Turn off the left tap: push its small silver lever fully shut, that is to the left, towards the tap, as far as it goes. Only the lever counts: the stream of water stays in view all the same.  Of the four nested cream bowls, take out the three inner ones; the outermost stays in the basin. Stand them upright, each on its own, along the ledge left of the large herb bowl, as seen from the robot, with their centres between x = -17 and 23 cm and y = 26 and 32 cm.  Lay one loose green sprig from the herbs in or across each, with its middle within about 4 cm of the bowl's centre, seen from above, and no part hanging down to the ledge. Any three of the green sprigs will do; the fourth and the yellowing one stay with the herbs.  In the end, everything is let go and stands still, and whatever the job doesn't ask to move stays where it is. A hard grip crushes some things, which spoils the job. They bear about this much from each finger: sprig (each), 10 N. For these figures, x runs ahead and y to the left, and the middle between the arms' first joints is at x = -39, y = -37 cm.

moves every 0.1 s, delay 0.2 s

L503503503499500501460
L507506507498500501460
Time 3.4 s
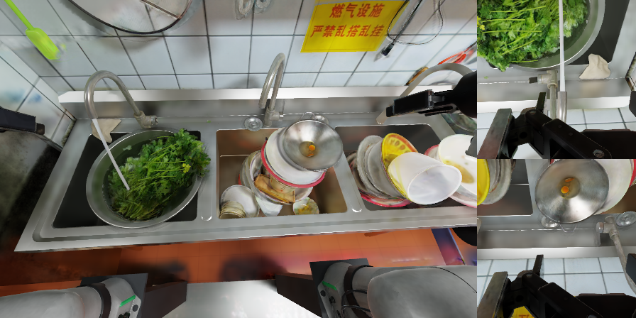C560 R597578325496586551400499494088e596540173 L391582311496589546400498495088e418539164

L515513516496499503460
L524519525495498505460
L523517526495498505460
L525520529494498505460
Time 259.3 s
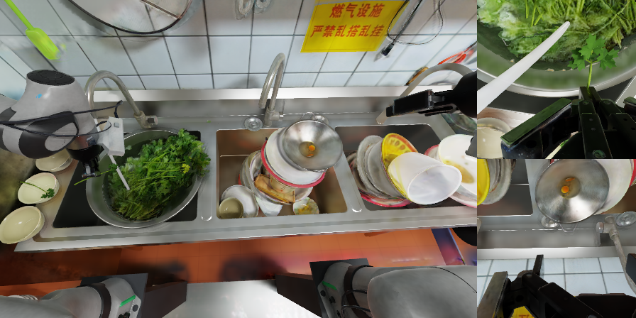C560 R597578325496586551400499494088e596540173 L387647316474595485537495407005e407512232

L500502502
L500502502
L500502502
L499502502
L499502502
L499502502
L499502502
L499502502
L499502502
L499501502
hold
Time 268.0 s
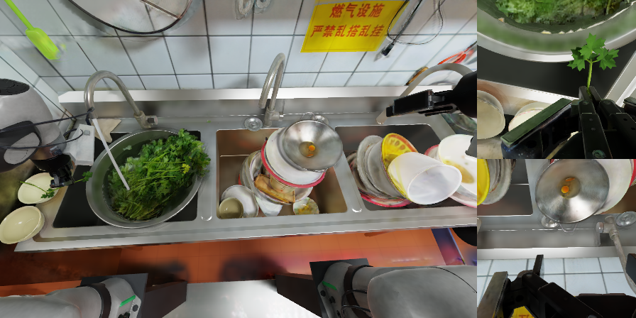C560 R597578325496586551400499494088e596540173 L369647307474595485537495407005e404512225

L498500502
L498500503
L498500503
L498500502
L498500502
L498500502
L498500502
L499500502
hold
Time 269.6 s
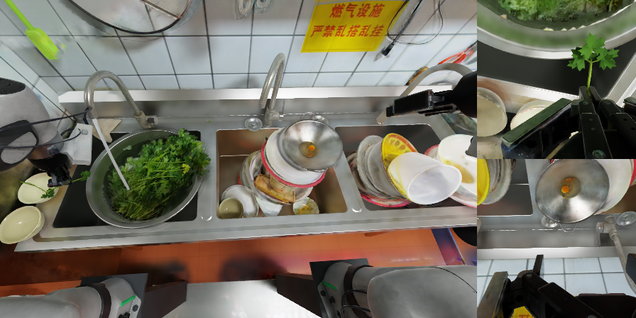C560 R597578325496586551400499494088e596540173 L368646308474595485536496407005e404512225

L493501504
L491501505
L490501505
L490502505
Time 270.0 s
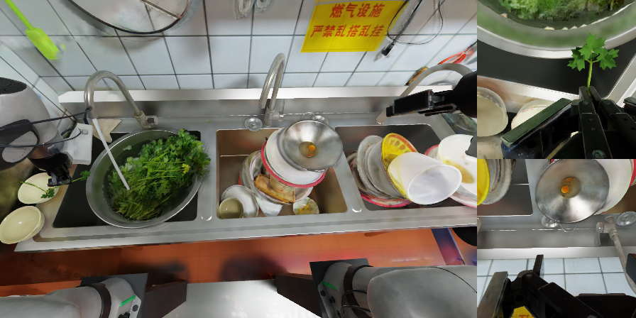C560 R597578325496586551400499494088e596540173 L367647309473595485536495407005e404512226

L491502505
L493502505
L495501504
L498501503
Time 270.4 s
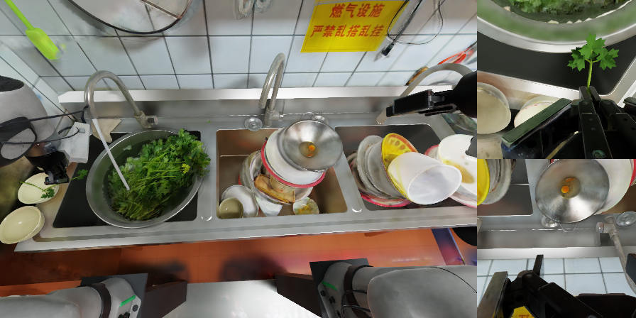C560 R597578325496586551400499494088e596540173 L364647310473595484537494407005e404512229

L500501502
L501501502
L501501502
L498501504
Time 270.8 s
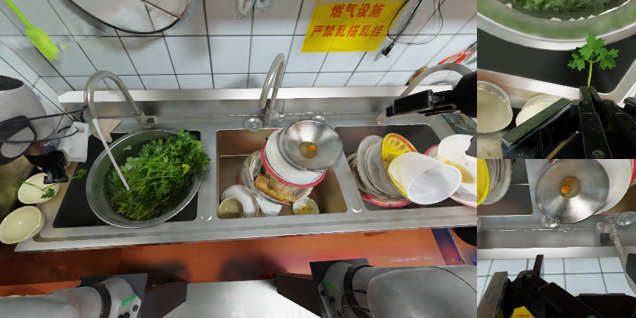C560 R597578325496586551400499494088e596540173 L363647310473595484537494407005e404512230

L495502505
L494502506
L493502507
L493502508
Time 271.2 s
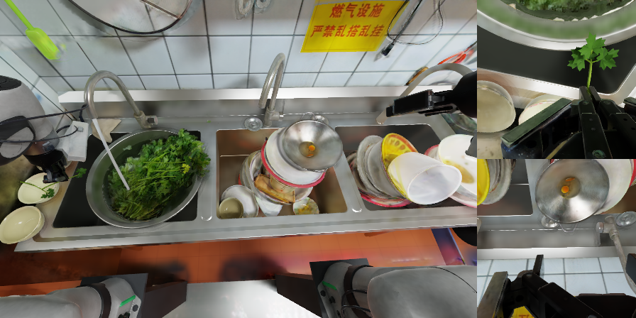C560 R597578325496586551400499494088e596540173 L362647311473595485536495407005e404512231

L494502509
L495502508
L498502506
L501502503
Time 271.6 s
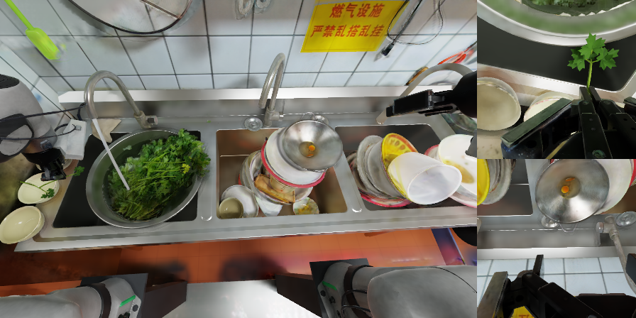C560 R597578325496586551400499494088e596540173 L359647313472595485536496407005e404513233

L502501502
L503501501
L503500501
L503500501
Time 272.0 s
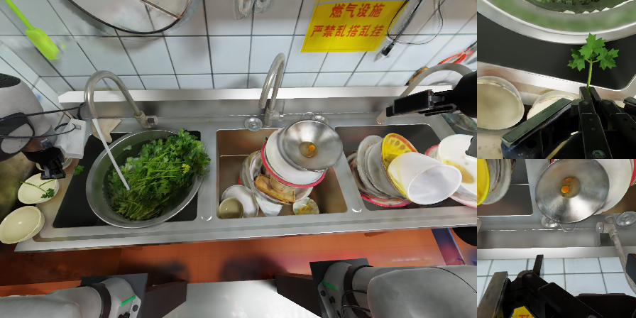C560 R597578325496586551400499494088e596540173 L359648314472595485536495407005e404513234

L502500501
hold
hold
L498501503
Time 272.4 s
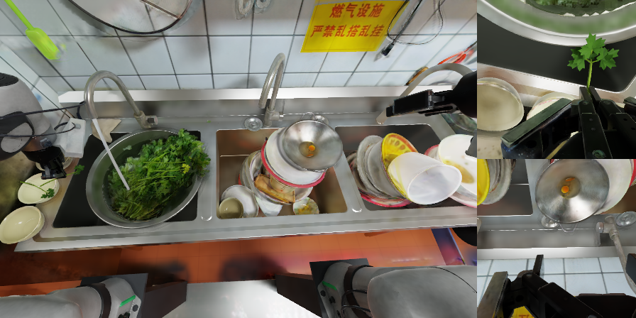C560 R597578325496586551400499494088e596540173 L359648314474595485537495407005e404513234

L495501505
L493502507
L491502507
L491503507
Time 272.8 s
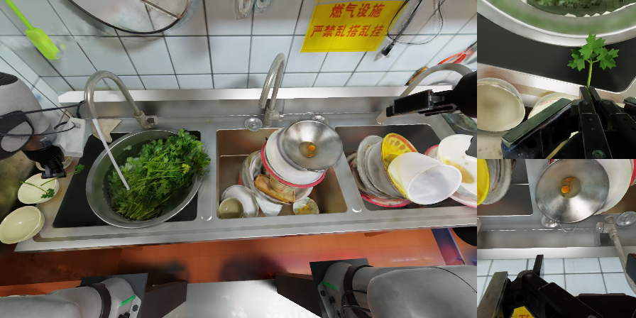C560 R597578325496586551400499494088e596540173 L359648315474595485537495407005e403513235

L491503507
L492502506
L494501504
L496501502
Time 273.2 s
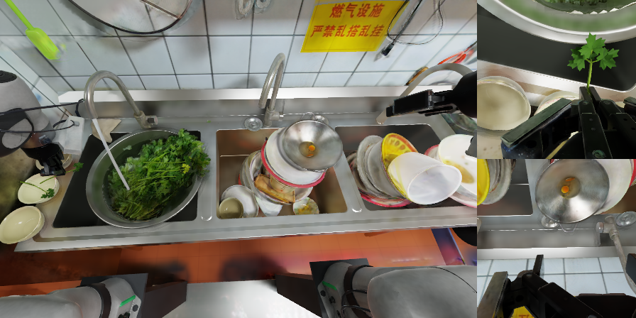C560 R597578325496586551400499494088e596540173 L356648317474595485537495407005e403513238

L498500501
hold
hold
L496501503
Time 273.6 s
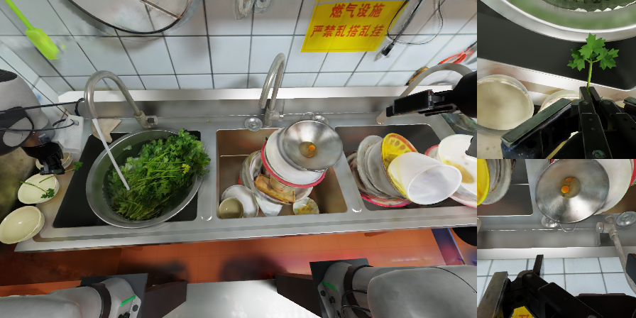C560 R597578325496586551400499494088e596540173 L356648318474595485537495407005e403514240

L494501505
L492502507
L491502507
L492503508
L492503508
L493502507
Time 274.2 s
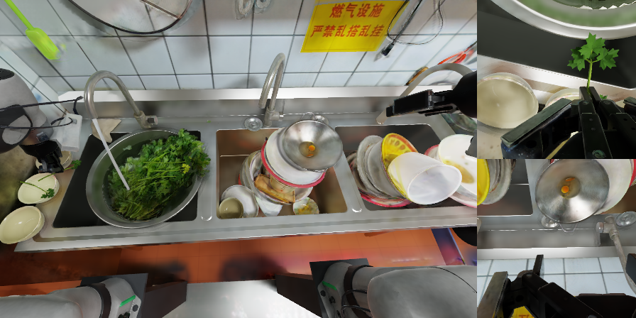C560 R597578325496586551400499494088e596540173 L354648320474595485537495407005e403514241

L495502505
L497501502
hold
hold
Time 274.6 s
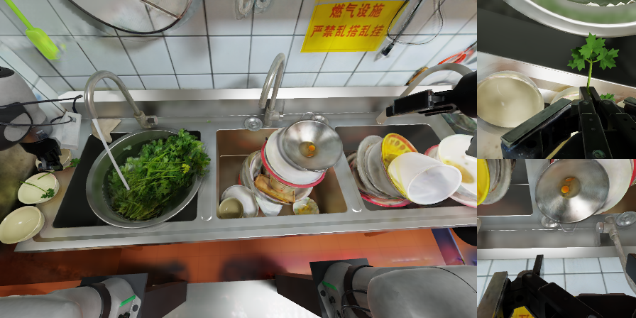C560 R597578325496586551400499494088e596540173 L352649321474595485537495407005e403514244

hold
L497500503
L495501505
L493501507
L492502508
L491503508
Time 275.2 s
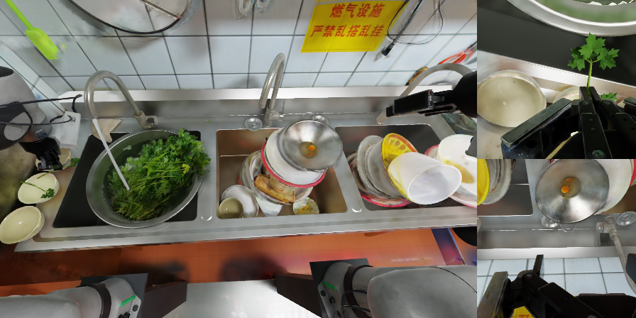C560 R597578325496586551400499494088e596540173 L351649322474595485537495407005e403515244

L492503508
L493503507
L495502505
L497501503
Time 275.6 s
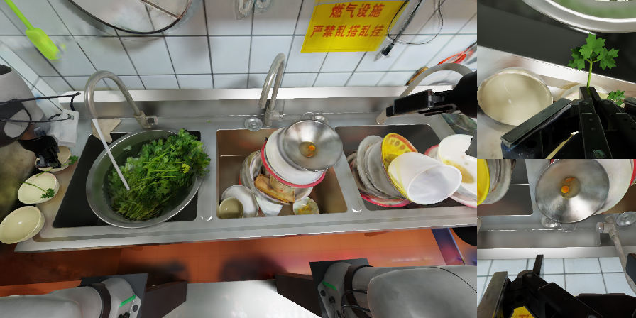C560 R597578325496586551400499494088e596540173 L349649324474595485537495407005e402515247

hold
hold
L497501503
L495501505
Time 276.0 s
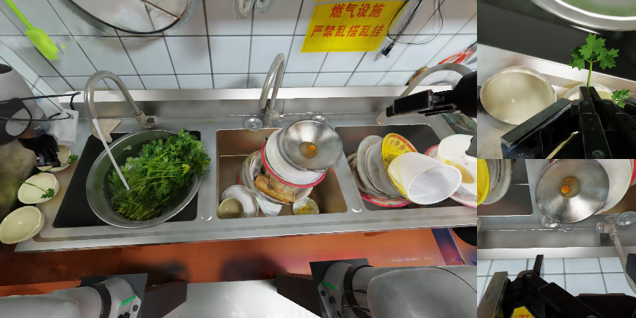C560 R597578325496586551400499494088e596540173 L348650325474595485537495407005e402516249

L493502507
L492502508
L492503508
L492503508
L493503507
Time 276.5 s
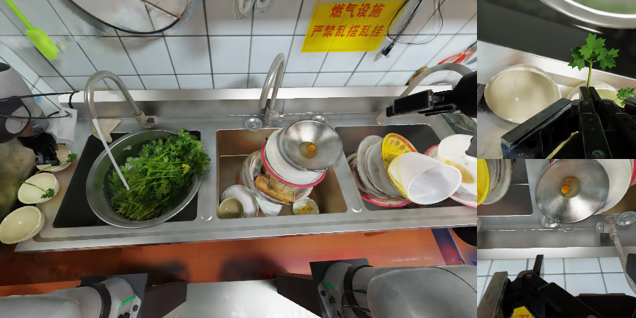C560 R597578325496586551400499494088e596540173 L346650327474595485537495407005e402516250

L495502505
L497501503
hold
hold
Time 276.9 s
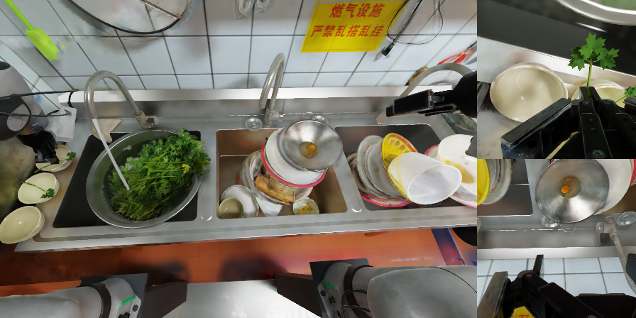C560 R597578325496586551400499494088e596540173 L344650329474595485537495407005e402517253

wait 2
L498501503
L495501505
L493502507
L492502508
L492503508
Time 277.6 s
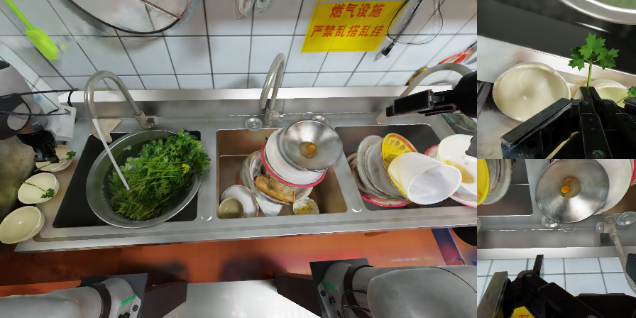C560 R597578325496586551400499494088e596540173 L344650330474595485536495407005e402518253

L492503508
L493503507
L495502505
L497501503
